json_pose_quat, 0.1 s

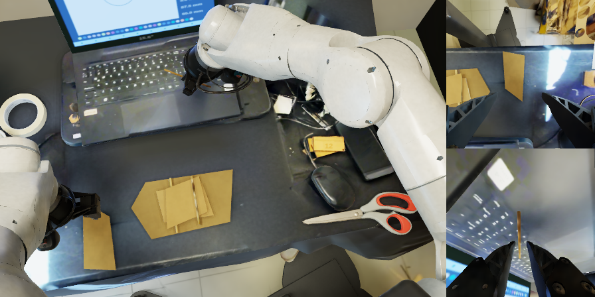R 625 -104 46, 33 23 -91, -57 82 0, 23. L 446 253 102, -6 2 -100, 40 92 0, 81. Camera 157 90 965, 28 -17 -94, -53 -85 0
{"right": {"position": [0.625, -0.104, 0.046], "rotation": [0.198, -0.291, 0.934, 0.061], "gripper": 0.023}, "left": {"position": [0.446, 0.253, 0.102], "rotation": [0.033, -0.203, -0.979, -0.006], "gripper": 0.081}}

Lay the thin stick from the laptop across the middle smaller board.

{"right": {"position": [0.625, -0.105, 0.044], "rotation": [0.198, -0.294, 0.933, 0.062], "gripper": 0.024}, "left": {"gripper": 0.082}}
